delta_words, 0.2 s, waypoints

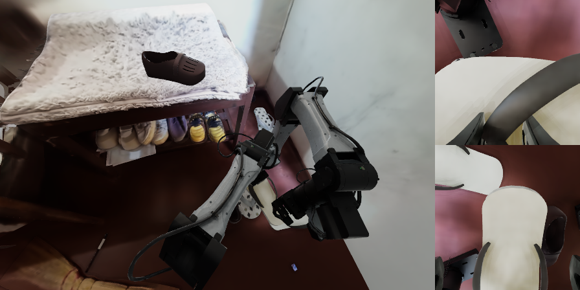R 230 519 90, -8 100 -5, -87 -9 -49, 98. L 148 583 217, 26 96 12, 49 -2 -87, 30. Camera 750, 1 86 52, 100 -1 0

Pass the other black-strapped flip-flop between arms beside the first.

R right 0 tipaway 0 open 1 L left 1 up 4 away 2 tipaway 1 tipright 1 close 30
